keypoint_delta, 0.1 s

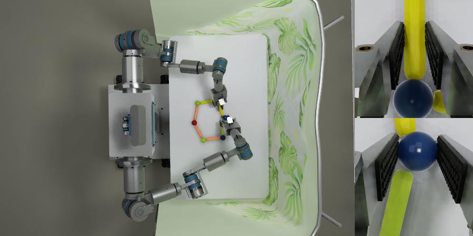R 335 1962 2, -5 94 35, 99 -1 17, 33. L 305 1969 62, 17 88 -44, -93 0 -37, 18. Camera 1991, 2 100 0, 100 -2 0

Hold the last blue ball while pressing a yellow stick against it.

R500500500510500502490500498 L500500500511500505489500496
